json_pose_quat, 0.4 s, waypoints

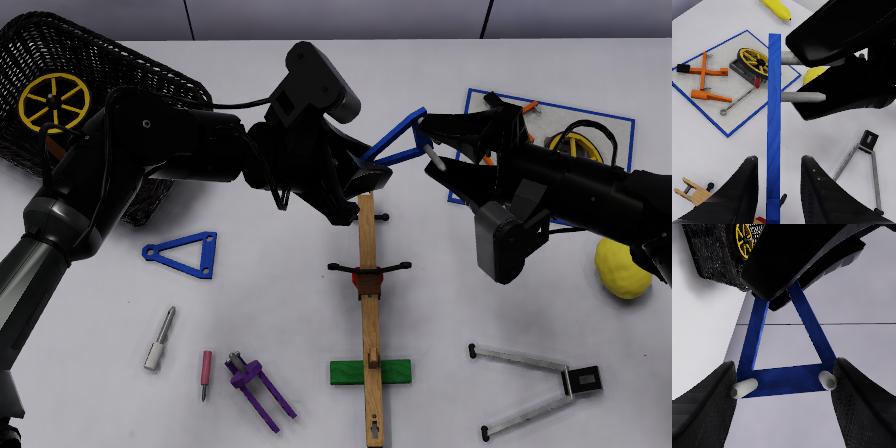R 398 -76 266, 48 83 -28, 26 18 95, 49. L 386 -14 252, 23 -76 -60, -86 -45 24, 22. Camera 28 14 931, 40 0 -92, 1 -100 0
{"right": {"position": [0.398, -0.076, 0.266], "rotation": [0.114, 0.258, 0.758, 0.588], "gripper": 0.049}, "left": {"position": [0.386, -0.014, 0.252], "rotation": [0.317, 0.792, -0.417, 0.314], "gripper": 0.022}}

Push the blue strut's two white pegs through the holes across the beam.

{"right": {"gripper": 0.006}, "left": {"position": [0.393, -0.024, 0.244], "rotation": [0.311, 0.793, -0.413, 0.322], "gripper": 0.000}}
